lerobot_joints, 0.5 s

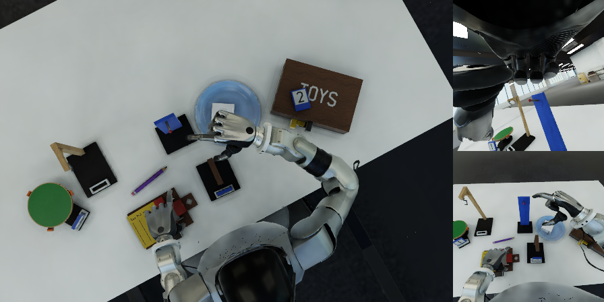R joints -23 -47 24 -17 -11 -15 8, 282 -15 231, 1 85 -52, -66 -39 -64, 80, tips -15 -45 139, -18 -143 132, 5 -76 88, 19 -80 86, 30 -85 75. L joints 38 25 -14 -39 70 11 -26, 171 132 20, 4 -27 -96, 100 -5 5, 80, tips -12 51 137, -13 149 129, 7 79 84, 22 81 85, 36 82 77. Camera 183 -22 1339, 6 -3 -100, -40 -92 0
{"right_j1.pos": -22.7, "right_j2.pos": -46.7, "right_j3.pos": 23.6, "right_j4.pos": -17.0, "right_j5.pos": -11.4, "right_j6.pos": -14.7, "right_j7.pos": 8.0, "right_grip.pos": 96, "right_thumb_x.pos": -15.2, "right_thumb_y.pos": -44.6, "right_thumb_z.pos": 138.8, "right_index_x.pos": -18.2, "right_index_y.pos": -143.2, "right_index_z.pos": 131.6, "right_middle_x.pos": 5.1, "right_middle_y.pos": -76.0, "right_middle_z.pos": 87.6, "right_ring_x.pos": 19.2, "right_ring_y.pos": -79.6, "right_ring_z.pos": 85.6, "right_little_x.pos": 30.3, "right_little_y.pos": -84.9, "right_little_z.pos": 75.2, "left_j1.pos": 38.3, "left_j2.pos": 25.3, "left_j3.pos": -14.4, "left_j4.pos": -39.0, "left_j5.pos": 69.6, "left_j6.pos": 10.6, "left_j7.pos": -25.9, "left_grip.pos": 94, "left_thumb_x.pos": -11.9, "left_thumb_y.pos": 50.9, "left_thumb_z.pos": 137.4, "left_index_x.pos": -12.9, "left_index_y.pos": 148.9, "left_index_z.pos": 128.7, "left_middle_x.pos": 6.7, "left_middle_y.pos": 78.7, "left_middle_z.pos": 84.5, "left_ring_x.pos": 21.6, "left_ring_y.pos": 81.0, "left_ring_z.pos": 84.6, "left_little_x.pos": 35.6, "left_little_y.pos": 81.9, "left_little_z.pos": 77.0}

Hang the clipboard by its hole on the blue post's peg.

{"right_j1.pos": -22.7, "right_j2.pos": -46.7, "right_j3.pos": 23.6, "right_j4.pos": -17.0, "right_j5.pos": -11.4, "right_j6.pos": -14.7, "right_j7.pos": 8.0, "right_grip.pos": 99, "right_thumb_x.pos": -14.9, "right_thumb_y.pos": -45.3, "right_thumb_z.pos": 138.9, "right_index_x.pos": -18.0, "right_index_y.pos": -142.8, "right_index_z.pos": 131.7, "right_middle_x.pos": 5.1, "right_middle_y.pos": -75.9, "right_middle_z.pos": 87.7, "right_ring_x.pos": 19.2, "right_ring_y.pos": -79.6, "right_ring_z.pos": 85.6, "right_little_x.pos": 30.3, "right_little_y.pos": -84.9, "right_little_z.pos": 75.1, "left_j1.pos": 37.9, "left_j2.pos": 24.7, "left_j3.pos": -15.2, "left_j4.pos": -37.4, "left_j5.pos": 70.8, "left_j6.pos": 10.6, "left_j7.pos": -24.7, "left_grip.pos": 85, "left_thumb_x.pos": -11.0, "left_thumb_y.pos": 53.1, "left_thumb_z.pos": 137.6, "left_index_x.pos": -11.3, "left_index_y.pos": 144.6, "left_index_z.pos": 130.9, "left_middle_x.pos": 6.7, "left_middle_y.pos": 78.7, "left_middle_z.pos": 84.5, "left_ring_x.pos": 21.6, "left_ring_y.pos": 81.0, "left_ring_z.pos": 84.6, "left_little_x.pos": 35.6, "left_little_y.pos": 81.9, "left_little_z.pos": 76.9}
